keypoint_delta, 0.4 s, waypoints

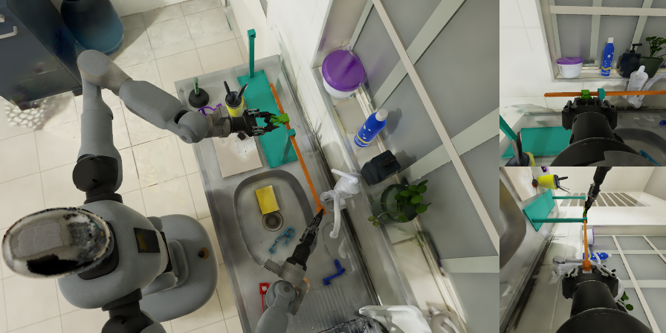R 226 1133 183, 46 0 89, 0 -100 0, 26. L 86 1121 502, 90 37 23, 26 -2 -97, 44. Camera 1444, 0 96 29, 100 0 0

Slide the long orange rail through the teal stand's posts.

R500500500500474500500526500 L499500499506501479494500524
